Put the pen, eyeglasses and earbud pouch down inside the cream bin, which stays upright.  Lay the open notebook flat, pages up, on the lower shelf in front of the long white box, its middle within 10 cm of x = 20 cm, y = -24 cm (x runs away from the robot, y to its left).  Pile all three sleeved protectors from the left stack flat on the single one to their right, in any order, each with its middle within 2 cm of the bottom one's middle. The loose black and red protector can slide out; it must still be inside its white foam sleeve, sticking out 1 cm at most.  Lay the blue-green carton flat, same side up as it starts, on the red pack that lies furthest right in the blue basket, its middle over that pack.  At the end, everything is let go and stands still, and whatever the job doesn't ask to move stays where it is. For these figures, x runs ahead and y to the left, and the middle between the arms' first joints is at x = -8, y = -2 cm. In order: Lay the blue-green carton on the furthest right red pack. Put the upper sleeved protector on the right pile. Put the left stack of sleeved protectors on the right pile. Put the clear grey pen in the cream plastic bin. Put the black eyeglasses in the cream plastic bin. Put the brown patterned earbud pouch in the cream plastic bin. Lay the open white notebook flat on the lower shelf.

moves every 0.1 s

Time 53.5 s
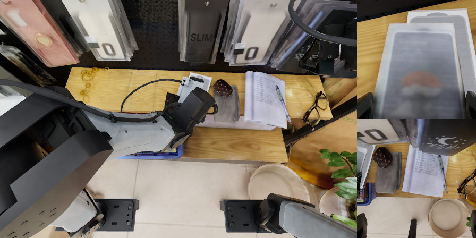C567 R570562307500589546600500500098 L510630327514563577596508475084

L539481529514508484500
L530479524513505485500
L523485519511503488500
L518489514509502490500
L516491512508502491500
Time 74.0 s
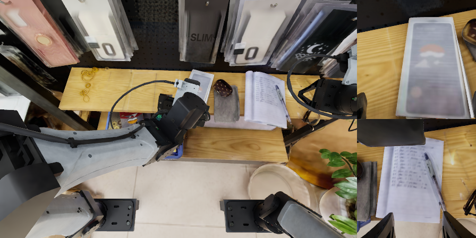C567 R586597311494580560599514492043 L507621321522557579596503472097

R511525510511497503487 L471475486499497498500
R512537505509498505493 L465477482497497498500
R509531506508497504500 L473478486498498497500
R507525506509497503500 L473480484497500497500
R506521506511497502500 L470483481496501499500
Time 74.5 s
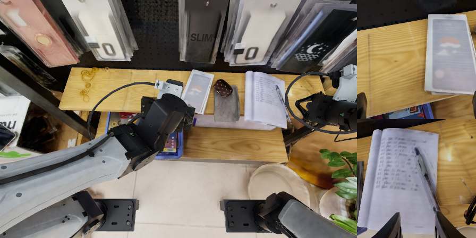C567 R590610311491576565598520491033 L495616316520559578597502474097

R506523504510498502500 L465483479496502500500
R504523505508498503500 L463481479496502500500
R503519509508498503500 L462484479496501500500
R502515510508498502500 L464488479495501501500
R499512511506498502500 L464489478495501501500
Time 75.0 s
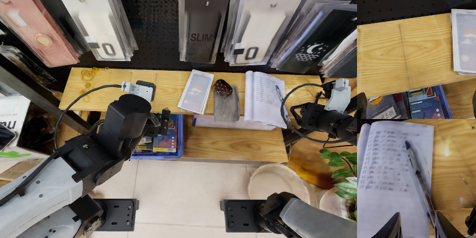C567 R592619311489572568597523491033 L479610310518562577597500478097

R497509512505498502500 L465490479495502502500
R496506511504498502500 L474492482496502501500
R498502505502499501500 L479493483496503501500
R497500501501500501500 L482495484496504501500
R497500499 L485494487498503500500
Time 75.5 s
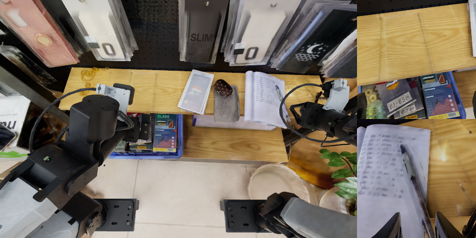C567 R593620313490571570597522491033 L467608305515565574598500480097

R497500499 L491492490499503500500
R497500500 L496492491500504500500
R497500500 L495491493
R497500500 L494487494502502499500
R497500500 L495486495502502498500
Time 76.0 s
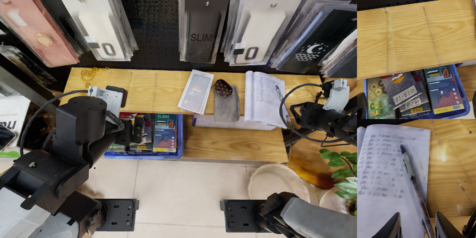C567 R593620313490571570597522491033 L464608303515568572598501479097

R497500500 L495486495502502498500
R497500500 L495484496503502498500
R497500500 L496482496504502498500
R497500500 L497483500504500498500
R498499500 L498484503505499499500
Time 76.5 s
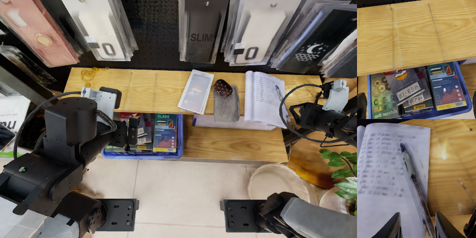C567 R593621312490571569597523491033 L461608302514568572598501480097

R498498501 L499485504505499499500
R499498501 L500484504505499499500
R499498501 L501484504505500498500
R499498501 L501483504505500498500
R499498501 L501483504506500498500
R499498501 L501483504506500498500
R499498501 L500483504506500498500
R499498501 L501483504505500498500
R499498501 L501483504505500499500
L501483503505500499500
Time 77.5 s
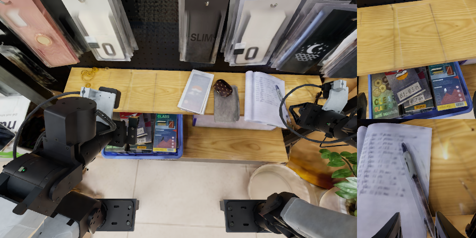C567 R593621313489571570597524491033 L460608302514568572598501481097

L501483503506500498500
L501483503506500498500
L502483503505500498500
L502484503505500499500
L502484503505500499500
L501483503505500498500
R501510504499500498500 L501483504505500498500
R501521509 L501483504505500498500
R502528512498501498500 L502483503505500498500
R504533511496502498500 L502483503506500498500
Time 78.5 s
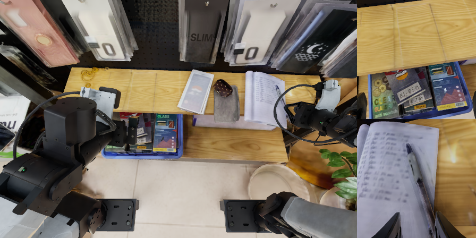C567 R591624315487570570597523494033 L460608302514568572598501481097

R507528508496503498500 L502483503506500498500
R509522506497504497500 L502483503505500498500
R510521502498504497500 L501484503505500498500
R509522498497504497500 L501484503505500498500
R510522495497503498500 L502483503505500498500
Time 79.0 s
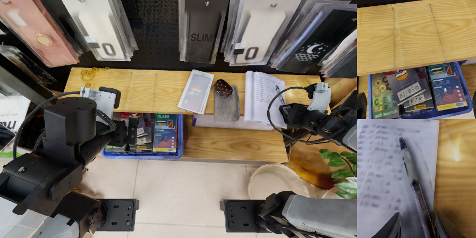C567 R591630317488570571597522495033 L460608302514568572598501481097

R512519493497503498500 L502484503505500498500
R511516493497503498495 L502483503505500498500
R509514493497502498495 L502483503505500498500
R507515492497501498492 L502483503505500498500
R506515492496501498492 L502483503505500498500
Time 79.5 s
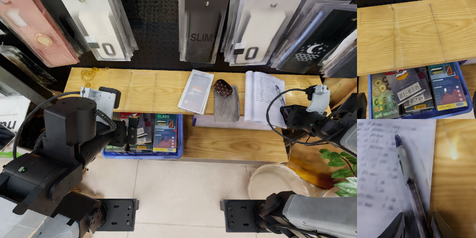C567 R591631317489569572598521495025 L460608302514568572598501481097

R503512493496501500492 L501483503506500498500
R500508494496500502500 L502483503506500498500
R500508494496500502492 L501485503505500498500
R500509494496501502492 L501485503504500498500
R500509494496501503493 L501485503505500498500
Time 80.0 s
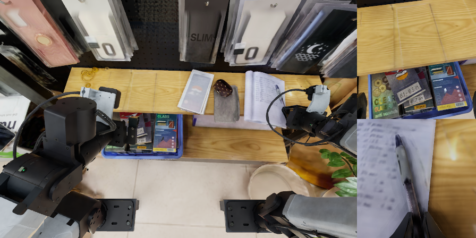C567 R592631317489568572598521495011 L460608302514568572598501481097

R500509493496501503495 L502485503505500499500
R500509493496500502495 L502485503505500499500
R500509493495500502495 L501485503505500498500
R500509493495501503495 L501485503504500498500
R500509493495501503495 L501485503504500498500
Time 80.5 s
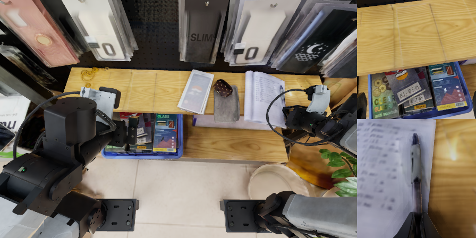C567 R592631317489568572598521495008 L460608302514568572598501481097

R499500495495501503506 L502485503505500499500
R498490497494501503500 L501485503505500499500
R500480494494501503500 L501485503505500499500
R505470493496502501500 L501485504505500498500
R505470491498501500500 L501485503504500498500
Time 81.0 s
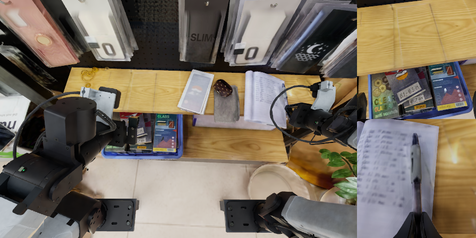C567 R591625316489569571597522495008 L460608302514568572598501481097

R502474487498499501500 L501485503505500498500
R501483486498498502500 L502485503505500499500
R501487488498498502500 L501485503505500499500
R501490491 L501485503505500499500
R502490493 L501485503505500498500
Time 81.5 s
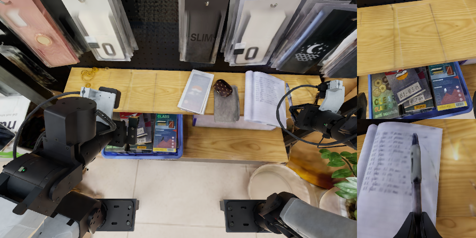C567 R589620312486570570597524495008 L460608302514568572598501481097

R506493496 L501485503505500498500
R508497498499501499500 L501485503505500498500
R510501500498502499500 L502485503505500499500
R509500501 L502485503505500499500
R509500501 L501486503504500499500
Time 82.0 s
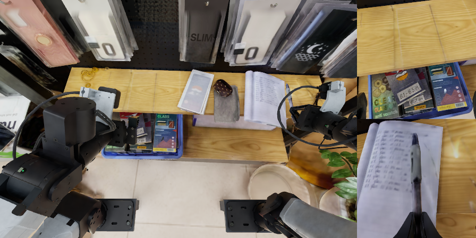C567 R589619311486570570597524495008 L460608302514568572598501481097

R509500501 L501486503504500499500
R509500501 L501486503504500499500
R509500501 L501486503504500499500
R508501500 L501487503504500499500
R507502499 L501486503504500499500
R504503498 L501488503504500499500
R503503498 L501489503503500499500
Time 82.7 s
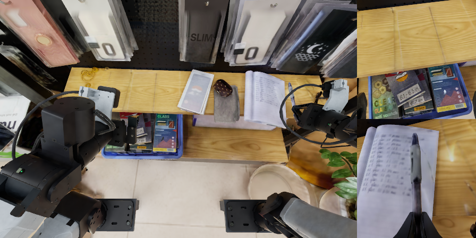C567 R591619312487570571597524495008 L460607303514567573598500481097

R502503498 L501490503503500499500
R502503498 L501490503503500499500
R502503498 L501490503503500499500
R502503498 L501490503503500499500
R502503498 L501490503
R502503498 L500491502
R502502498 L500493501
R501501499 L500497500
hold
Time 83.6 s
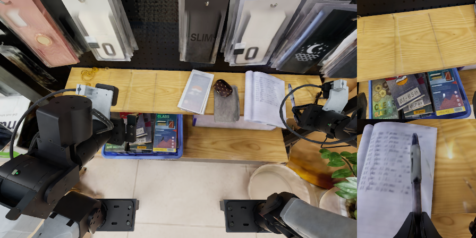C567 R591619312487571569597524493008 L461605303515565574598500481097

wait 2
R499501485497504500500
R496502470493508501500
R493502457490512502500
R490504463492510502500
R486508459489513505500
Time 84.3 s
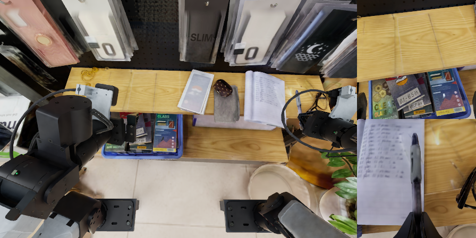C567 R592617304495574567597521484008 L461604303515565575598500481097

R484509455488518507500
R486508459489517506500
R486507459489520507500
R486510458487523508500
R484514455486526509500
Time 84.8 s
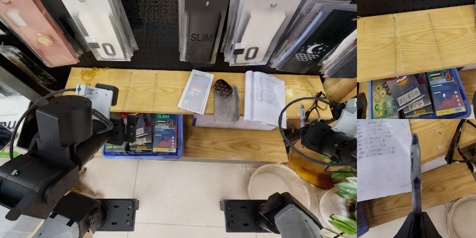C567 R589615291507580559590521462008 L461604303515565575598500481097

R485515456486527508500
R487521459486528509500
R490525461486529509500
R496529467488529507500
R501531472490530504500
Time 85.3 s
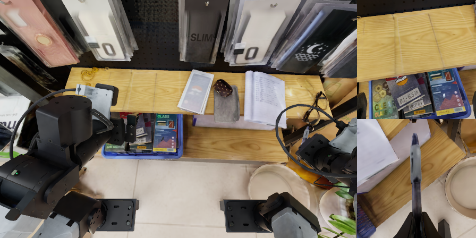C567 R587618280517588545572520434008 L461604303515565575598500481097

R506539479491529503500
R510545483491529501500
R512536490494523499500
R513537493495522498500
R513538495496523496500
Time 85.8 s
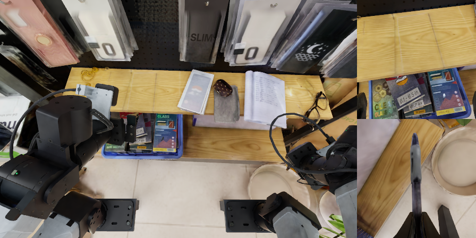C567 R588632274523593528551513415008 L461605303515565574598500481097

R510537495496521496500
R505538493494523496500
R504536493494525495500
R503536490495528495500
R504535486497531494500
